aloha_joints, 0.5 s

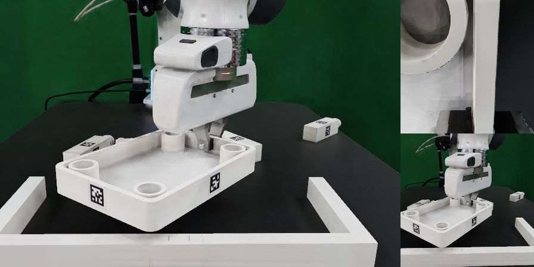R joints -3 22 4 -140 -7 161 3, 472 12 70, -2 -1 -100, -75 66 1, 6. Camera 1019 -65 239, -95 11 -28, 11 99 2
[-0.054, 0.384, 0.063, -2.450, -0.120, 2.818, 0.046, 0.08]

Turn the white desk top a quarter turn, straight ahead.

[-0.194, 0.310, 0.167, -2.557, -0.190, 2.863, -0.370, 0.00]
